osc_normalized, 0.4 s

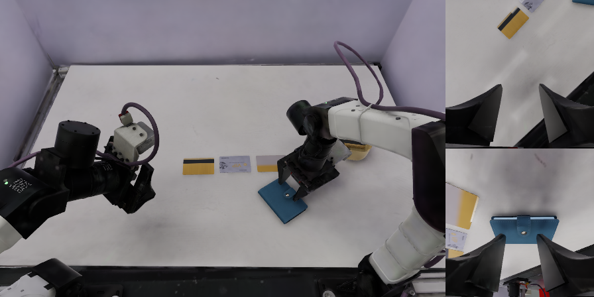R 244 -179 38, 2 1 -100, -85 -52 -2, 48. L 198 160 154, 54 -53 -65, -70 -71 0, 60. Camera -123 2 705, 59 -2 -80, -3 -100 0

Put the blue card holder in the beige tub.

[-0.008, -0.002, -0.033, -0.004, 0.011, -0.004, -0.04, 0.001, 0.003, 0.000, 0.000, 0.000, 0.000, -0.31]
